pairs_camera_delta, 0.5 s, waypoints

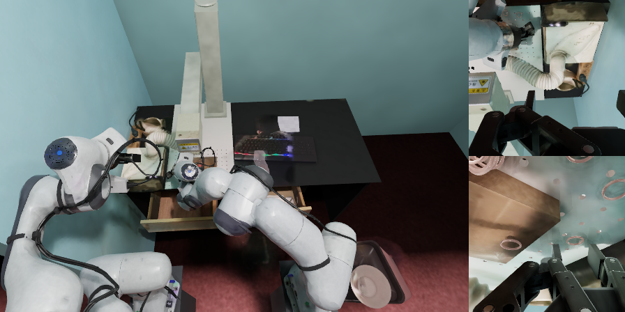R -307 70 1313, -37 2 93, -80 50 -33, 35. L -387 12 869, -5 5 100, -100 1 -5, 88. Camera 1150, 0 -56 -83

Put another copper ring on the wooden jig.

R: position x=-3 y=+7 z=+9 rotation rx=+0.3 ry=-0.2 rz=-0.8 grip=-1
